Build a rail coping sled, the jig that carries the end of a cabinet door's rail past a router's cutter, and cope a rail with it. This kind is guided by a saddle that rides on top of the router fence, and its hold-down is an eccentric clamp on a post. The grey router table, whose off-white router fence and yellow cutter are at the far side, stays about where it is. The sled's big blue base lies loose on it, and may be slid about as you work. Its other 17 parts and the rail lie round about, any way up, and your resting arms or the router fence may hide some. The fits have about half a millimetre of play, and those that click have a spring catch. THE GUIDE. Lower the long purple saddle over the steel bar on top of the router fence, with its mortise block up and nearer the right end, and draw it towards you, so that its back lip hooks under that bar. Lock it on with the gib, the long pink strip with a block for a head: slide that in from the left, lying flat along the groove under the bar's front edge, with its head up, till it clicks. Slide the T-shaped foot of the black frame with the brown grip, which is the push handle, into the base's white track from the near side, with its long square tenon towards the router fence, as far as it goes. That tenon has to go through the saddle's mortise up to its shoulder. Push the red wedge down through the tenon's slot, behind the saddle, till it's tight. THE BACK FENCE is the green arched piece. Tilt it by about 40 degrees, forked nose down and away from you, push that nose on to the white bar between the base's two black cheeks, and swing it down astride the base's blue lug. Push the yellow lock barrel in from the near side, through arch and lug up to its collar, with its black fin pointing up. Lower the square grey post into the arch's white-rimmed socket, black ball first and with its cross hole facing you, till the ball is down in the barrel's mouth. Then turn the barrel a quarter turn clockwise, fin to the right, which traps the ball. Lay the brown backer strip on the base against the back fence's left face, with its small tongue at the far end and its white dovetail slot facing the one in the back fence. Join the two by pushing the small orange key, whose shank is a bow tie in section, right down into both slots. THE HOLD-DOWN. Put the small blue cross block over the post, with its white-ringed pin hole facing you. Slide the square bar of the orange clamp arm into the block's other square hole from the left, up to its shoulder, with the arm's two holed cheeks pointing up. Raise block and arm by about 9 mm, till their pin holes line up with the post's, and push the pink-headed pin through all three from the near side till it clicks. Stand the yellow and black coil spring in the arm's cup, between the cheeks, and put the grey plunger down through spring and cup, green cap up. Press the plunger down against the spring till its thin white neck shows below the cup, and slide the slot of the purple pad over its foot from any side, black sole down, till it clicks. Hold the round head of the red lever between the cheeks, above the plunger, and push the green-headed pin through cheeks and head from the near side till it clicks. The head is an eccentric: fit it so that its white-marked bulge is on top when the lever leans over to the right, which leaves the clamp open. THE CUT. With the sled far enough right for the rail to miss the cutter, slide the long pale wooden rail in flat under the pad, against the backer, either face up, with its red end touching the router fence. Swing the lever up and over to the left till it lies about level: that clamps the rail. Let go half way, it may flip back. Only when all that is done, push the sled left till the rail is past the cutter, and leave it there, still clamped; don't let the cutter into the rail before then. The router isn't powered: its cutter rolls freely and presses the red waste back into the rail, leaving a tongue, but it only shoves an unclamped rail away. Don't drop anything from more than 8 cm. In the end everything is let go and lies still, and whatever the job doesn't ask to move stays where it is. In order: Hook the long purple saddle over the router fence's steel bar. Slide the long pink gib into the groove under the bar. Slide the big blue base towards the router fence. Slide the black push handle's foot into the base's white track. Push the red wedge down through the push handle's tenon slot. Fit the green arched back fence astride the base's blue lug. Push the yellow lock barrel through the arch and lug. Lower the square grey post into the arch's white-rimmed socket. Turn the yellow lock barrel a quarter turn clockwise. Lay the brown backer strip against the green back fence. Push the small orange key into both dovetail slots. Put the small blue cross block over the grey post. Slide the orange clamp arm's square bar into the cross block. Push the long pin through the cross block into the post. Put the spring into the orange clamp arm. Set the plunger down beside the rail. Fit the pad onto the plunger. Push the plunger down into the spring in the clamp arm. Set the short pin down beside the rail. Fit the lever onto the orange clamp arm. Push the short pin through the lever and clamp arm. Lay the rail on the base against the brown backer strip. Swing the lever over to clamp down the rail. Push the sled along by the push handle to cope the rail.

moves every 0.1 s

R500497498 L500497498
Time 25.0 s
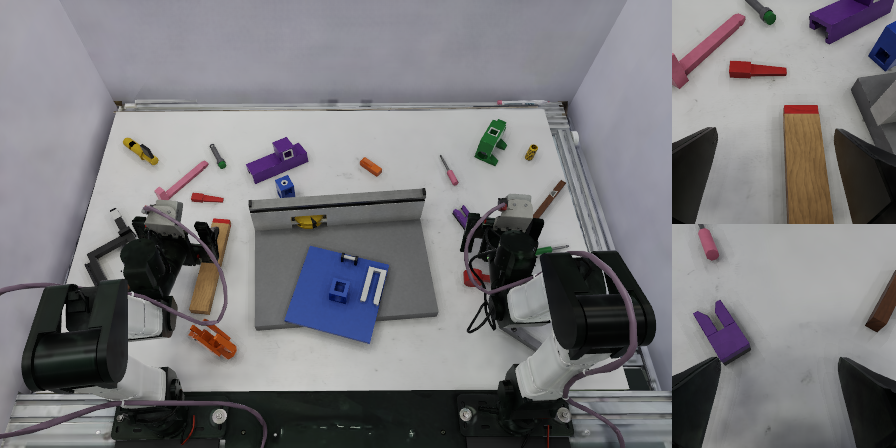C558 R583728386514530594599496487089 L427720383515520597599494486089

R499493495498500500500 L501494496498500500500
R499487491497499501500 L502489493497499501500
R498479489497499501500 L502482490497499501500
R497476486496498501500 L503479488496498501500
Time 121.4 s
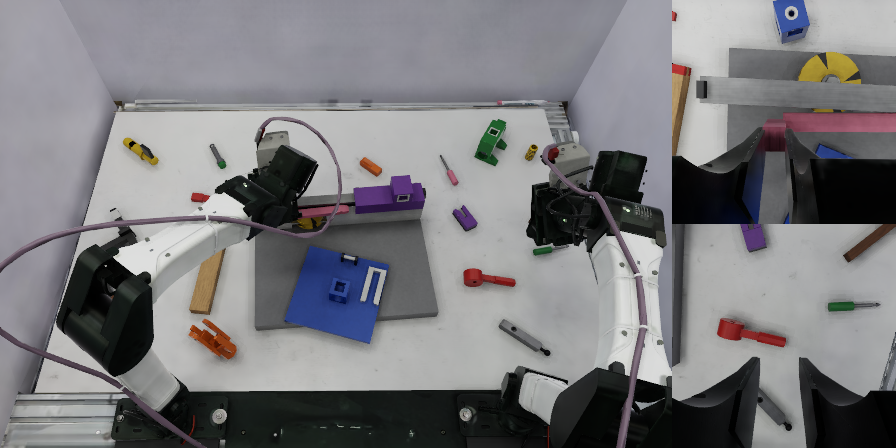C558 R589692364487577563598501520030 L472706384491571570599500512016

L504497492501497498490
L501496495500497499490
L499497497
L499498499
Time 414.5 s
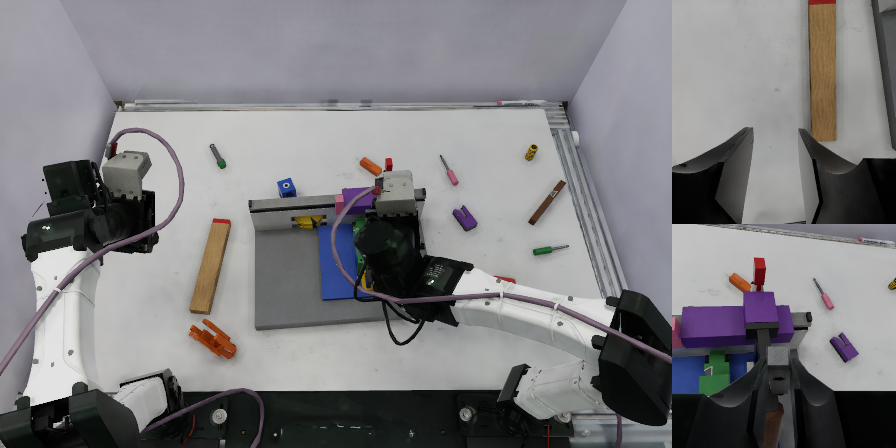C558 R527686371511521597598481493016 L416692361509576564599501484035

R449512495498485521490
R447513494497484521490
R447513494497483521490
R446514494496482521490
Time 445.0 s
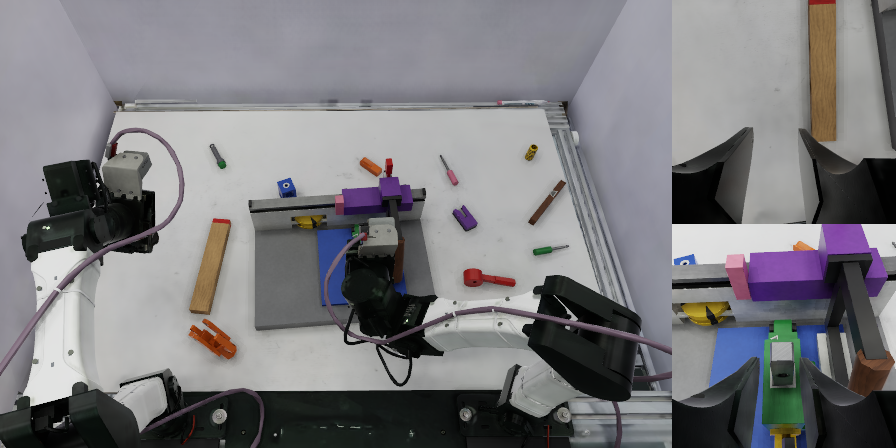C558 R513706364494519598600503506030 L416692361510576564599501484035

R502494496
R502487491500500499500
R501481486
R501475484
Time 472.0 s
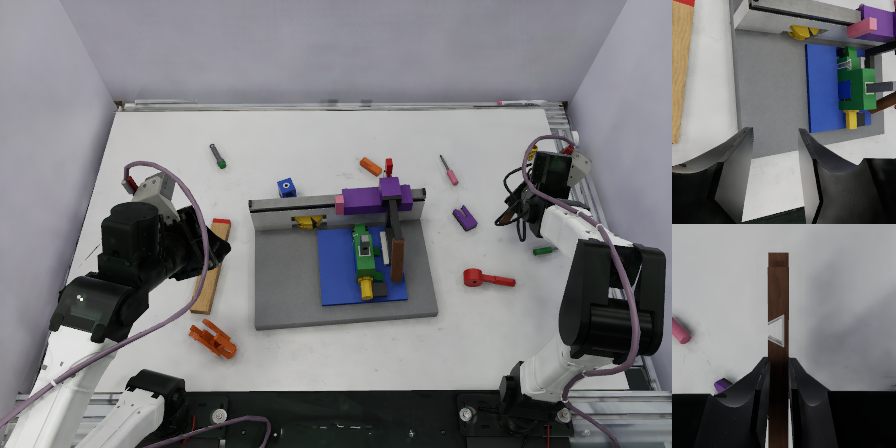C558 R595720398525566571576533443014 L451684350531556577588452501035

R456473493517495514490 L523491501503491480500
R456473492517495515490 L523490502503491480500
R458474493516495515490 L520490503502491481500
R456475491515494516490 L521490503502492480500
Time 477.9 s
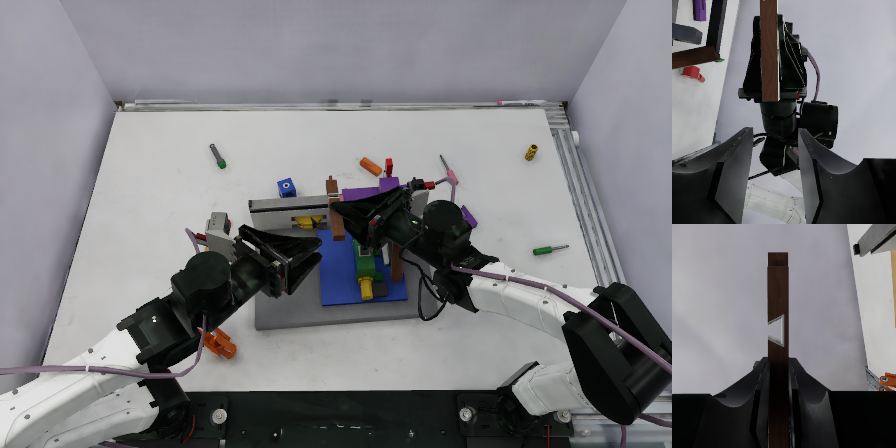C558 R500680368423510563496598480014 L492674345563519575507402519035

R500498500
R500498500
R500498500
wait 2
R500498500
hold
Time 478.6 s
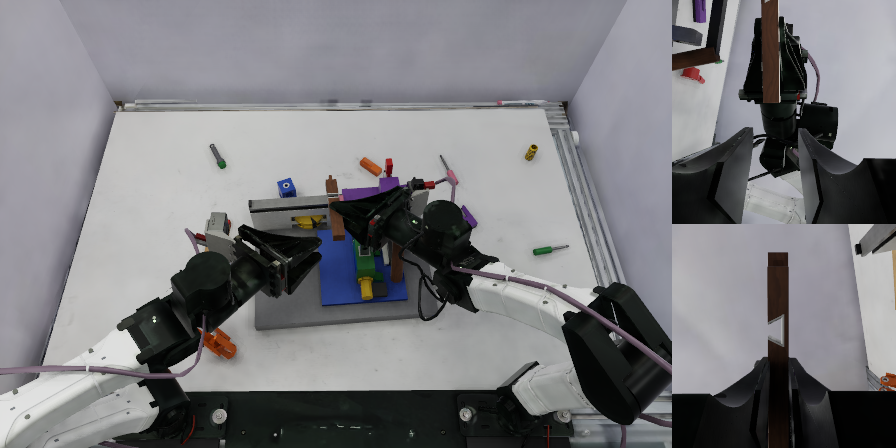C558 R500680368423509563496598480014 L492674345563519575507402519035

hold
hold
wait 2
L504503506
L508505511499500501500
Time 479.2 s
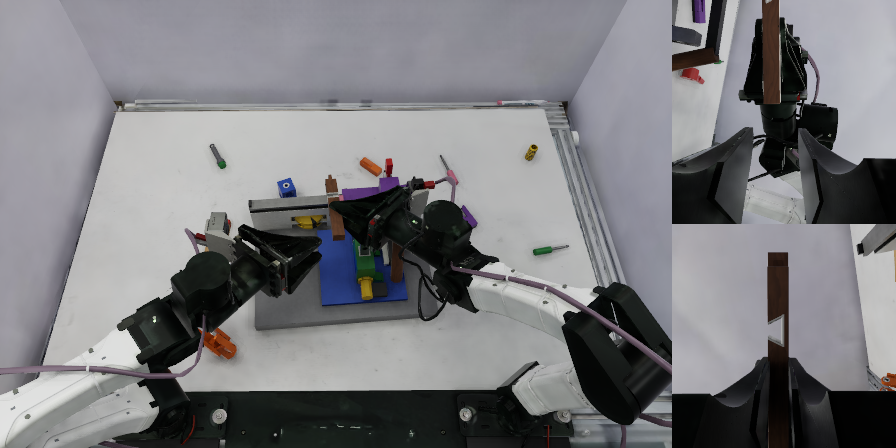C558 R499679367423509563495598481014 L492674345563519575507402518035

L511506515
L511506517499500502500
L508498513
L507490510502501498500
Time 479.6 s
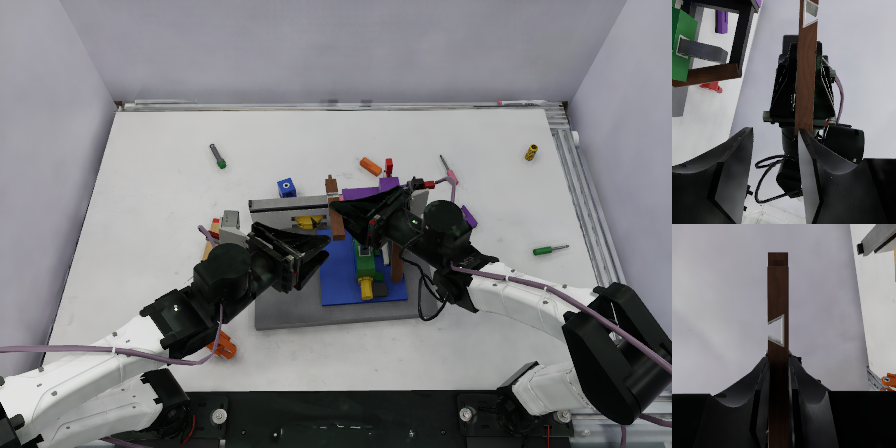C558 R499679367423509563495598481014 L495682350560526575512404523035

L507482508504501496500
L508483509504501496500
L509483510503502497500
L509483509503502497500
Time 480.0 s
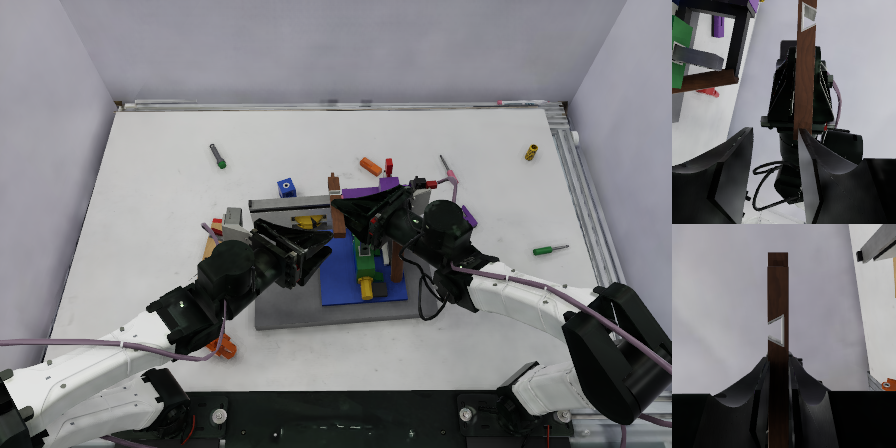C558 R501679369425509565495598481014 L496682352560525576511403523035

R498500496 L510484508503502497500
R496500493500496500490 L509484506503503497500
R494500491500495500490 L509485506503503497500
R493500490500494500490 L509484504503503497500
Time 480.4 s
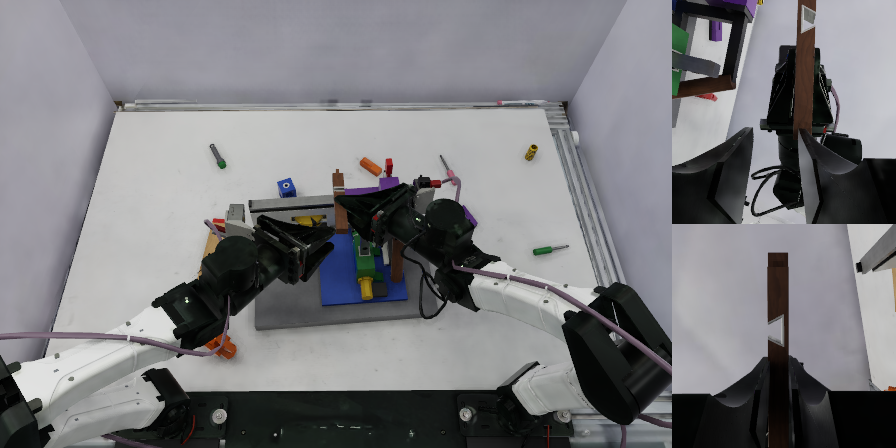C558 R502679371427509568494598481014 L497682354560524577511403522035

R492500489500494500490 L508484503503503498500
R491500487500493500490 L507485502502503498500
R491500487500493500490 L507484501502503498500
R491500487500493500490 L507485501502503498500
R491500487500493500490 L507484501502503498500
R491500487500492500490 L506485501502503498500
R491500487500492499490 L506485501502503498500
R491500487500492499490 L506485501502503498500
R491500487500492499490 L506485501502503498500
R491500487500492500490 L506485501502503498500
R491500487500492499490 L506485501502503498500
R491500487500492499490 L506485501502503498500
R490500487500492499490 L506485501502503498500
R491500487500492500490 L506485501502503498500
R491500487500492499490 L505484498502503498500
R491500487500492499490 L503484496502503498500
R491500487500492499490 L501483495502503498500
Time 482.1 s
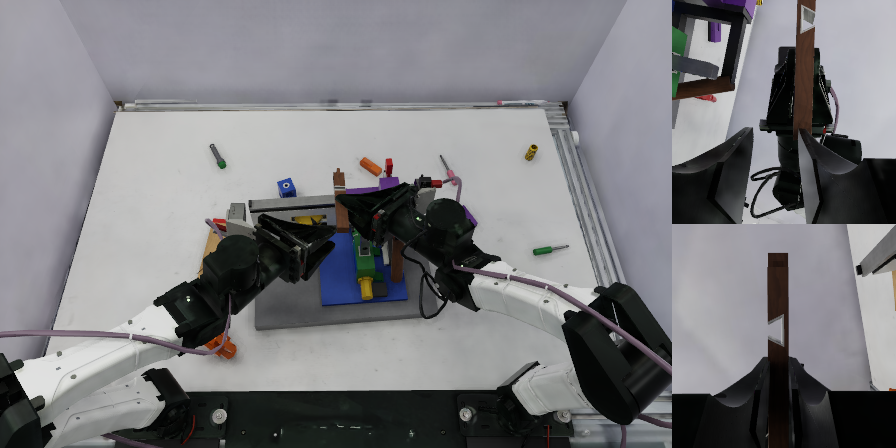C558 R502679371427509568494598481014 L497682354560524577511403522035

R490500487500492499490 L500483493502503498500
R491500488500493499490 L498483491502503498500
R494500491500495499490 L498484491502503498500
R497501495 L498486490501503498500
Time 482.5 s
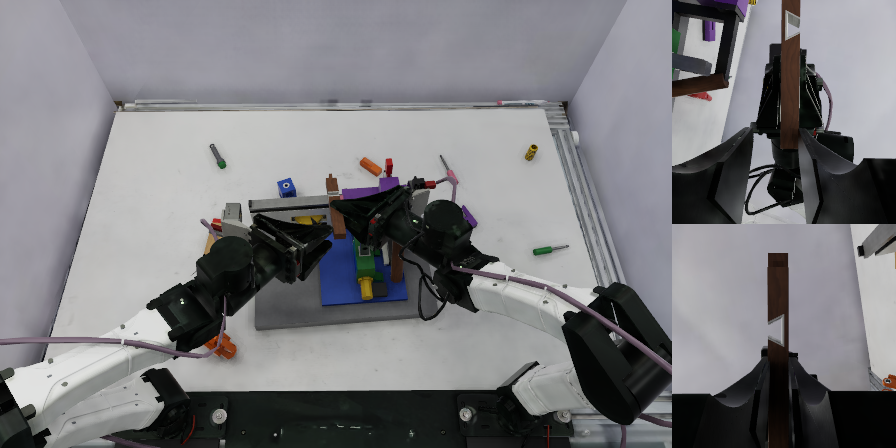C558 R499679367423509563495598480014 L496679353560522577509403520035

L497489490501503499500
R502501502 L497493490
R503501504 L498496492
R503501504 L499499493499502501500
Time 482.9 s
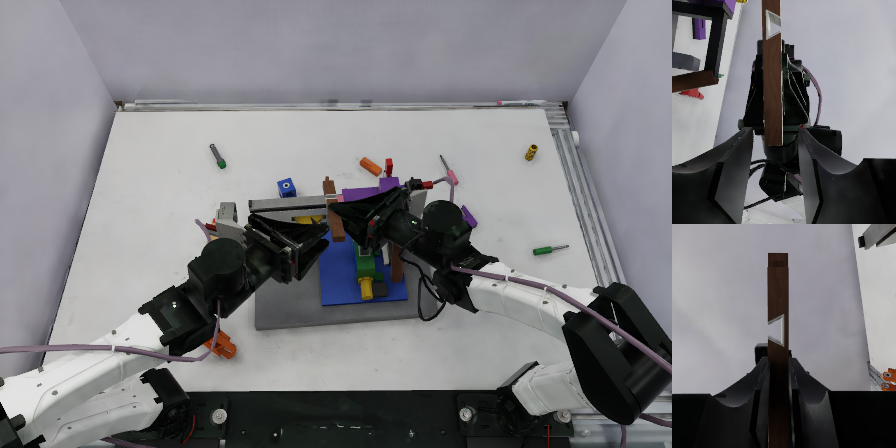C558 R499679367421509561495598480014 L494676352560519577507402519035

R503501504 L501501494498502502500
R503501504 L501502495498502502500
R503501504 L500501496
R504501505 L500499496
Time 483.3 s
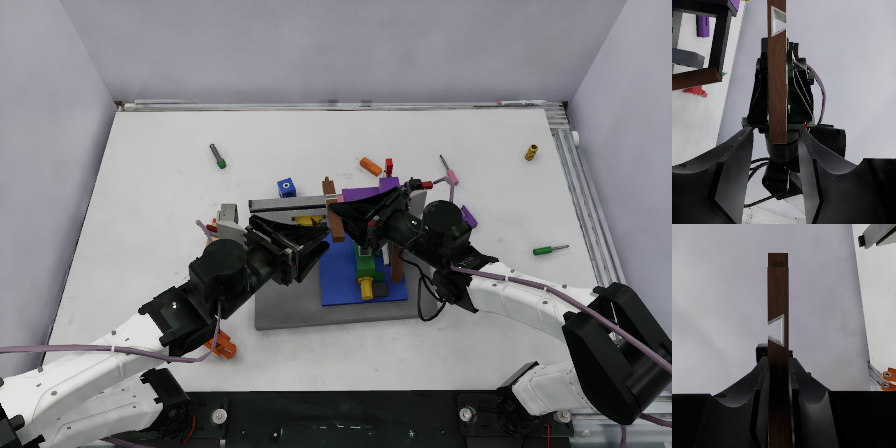C558 R499679366421509561495598480014 L495677351561521577508402519035

R504501504 L500498496
R504501504 L500498496
R504501505 L500498497
R504501504 L500497497
R504501504 L500497496
R504501504 L500497496
R504501504 L500497496
R504501504 L500497497
R503501504 L500497497
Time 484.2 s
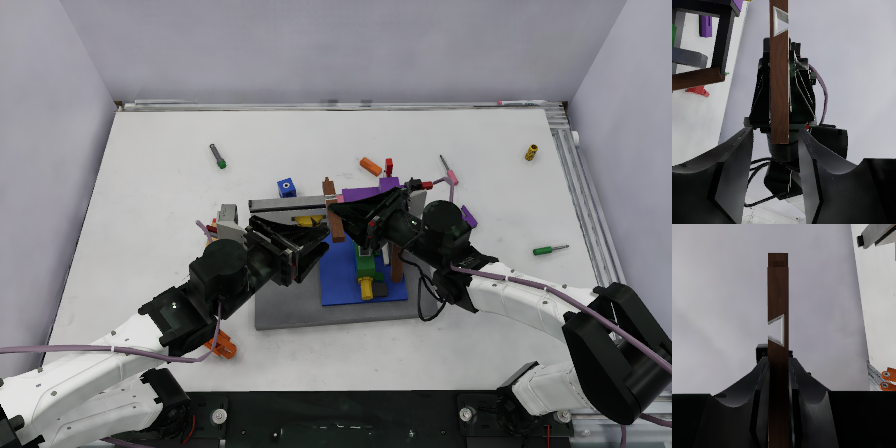C558 R499680366421509561496598480014 L494677351560521577509402520035

R503500504 L500496497
R502499503 L501496497
R501498502 L501496498
R501498502 L501495498
R501498502 L501495498
R502498502 L501495498
R501497502 L501495498
R501498502 L501495498
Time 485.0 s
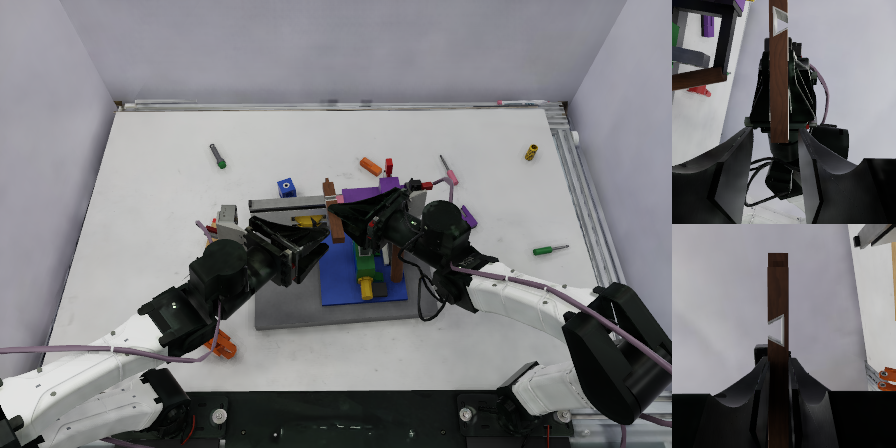C558 R499680366421510561496598479014 L494678351560522577510403521035

R501498502 L501495498
R502498502 L501494498
R502497502 L501494498
R501497502 L501494499
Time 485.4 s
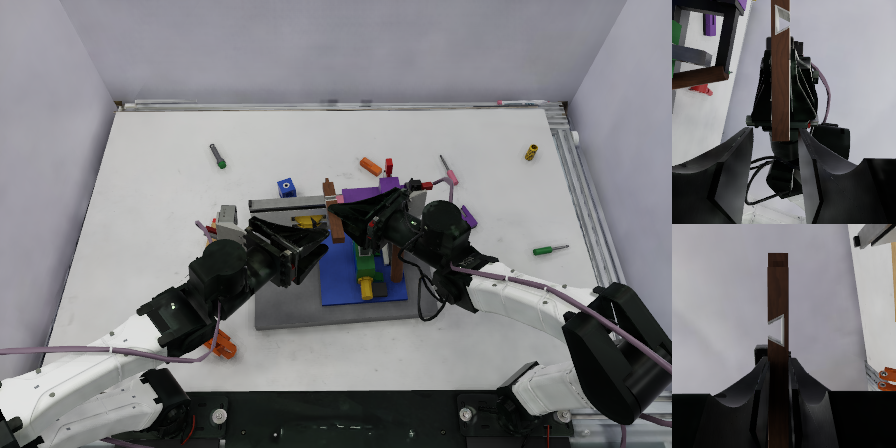C558 R499680366421510561496598479014 L494678351561523576510403521035

R501498502 L501494499
R501497502 L501494499
R502497502 L501494499
R501497502 L501494500
R502497502 L501494500
R501497502 L502494500
R502497502 L502494500
R501497502 L501494500
R501497502 L501494500
R501497502 L501494500
R501497502 L501495500
R502497502 L501494500
R502498502 L501495500
R501498502 L501494500
R501498502 L501494500
R501498501 L501494500
R501499501 L501494500
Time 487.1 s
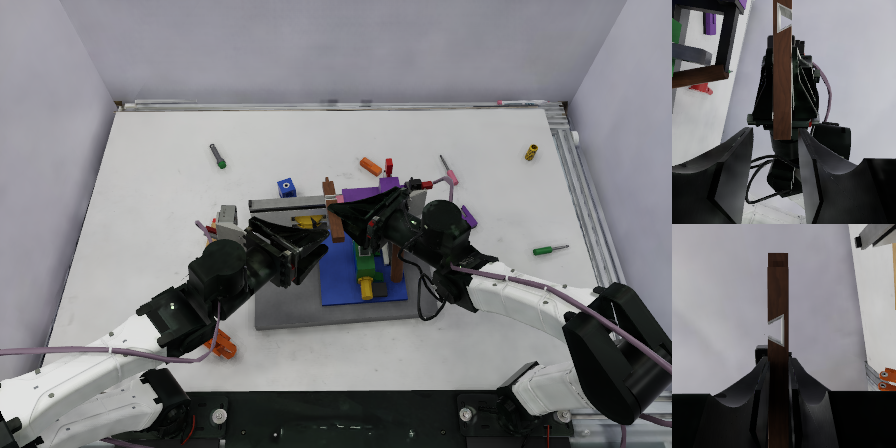C558 R499680366421510561496598480014 L494678351561523576510403521035

R501499501 L501495500
R501499501 L502495500
R501499501 L501497500
R502499501 L501498500
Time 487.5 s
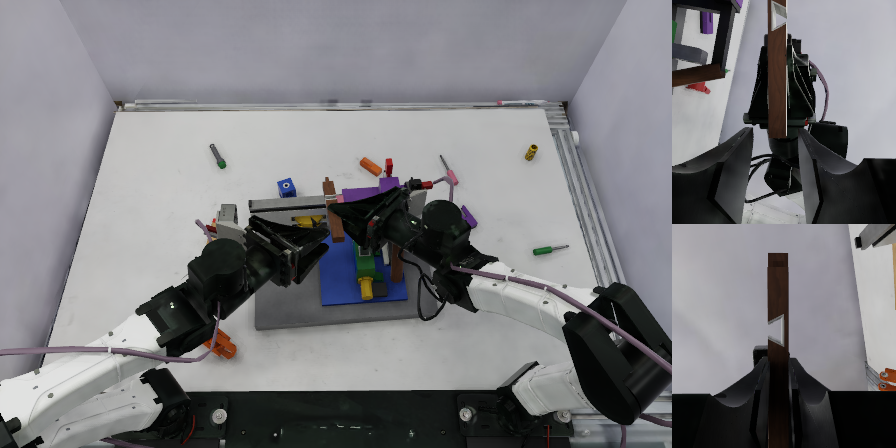C558 R499679367422509561496598480014 L494677351561522576510403521035

R502499501
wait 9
L501499499
L501499499
L502499498501499499500
L502499498
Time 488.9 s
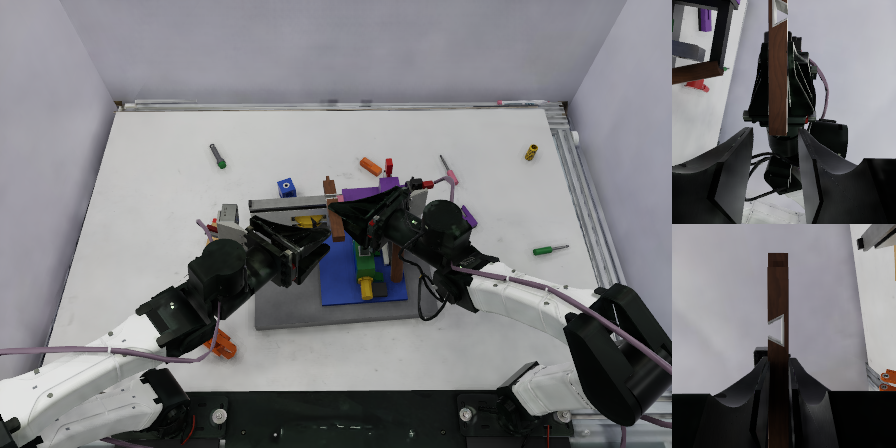C558 R499679367422509562496598480014 L495677350562522575510403520035

L501499498500497499500
L499499501500496498500
L498499502500495498500
L498499503500495498500
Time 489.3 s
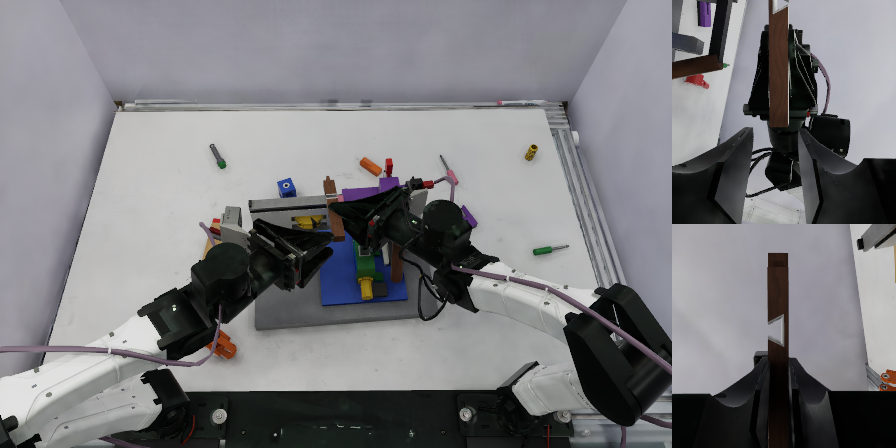C558 R499679367422509562496598480014 L496677348562522575510402520035

L497499503500496498500
L497499504500496498500
L497499504500496498500
L497499504500497498500
